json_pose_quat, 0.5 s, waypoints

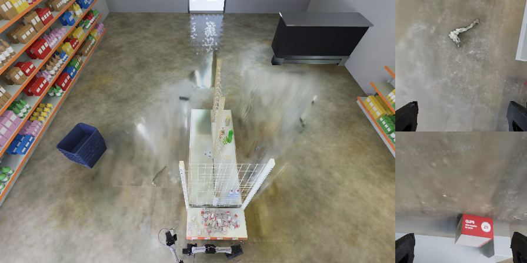R 243 133 47, 47 -24 -85, 31 95 -9, 74. L 367 340 302, 40 -7 -91, -18 -98 0, 68. Camera -90 180 2831, 57 -20 -79, -33 -94 0
{"right": {"position": [0.243, 0.133, 0.047], "rotation": [0.261, 0.140, 0.951, -0.085], "gripper": 0.074}, "left": {"position": [0.367, 0.340, 0.302], "rotation": [0.018, 0.974, -0.089, 0.208], "gripper": 0.068}}

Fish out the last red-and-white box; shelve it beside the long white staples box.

{"right": {"position": [0.266, 0.137, 0.038], "rotation": [0.285, 0.164, 0.943, -0.058]}, "left": {"rotation": [0.018, 0.974, -0.089, 0.207], "gripper": 0.070}}
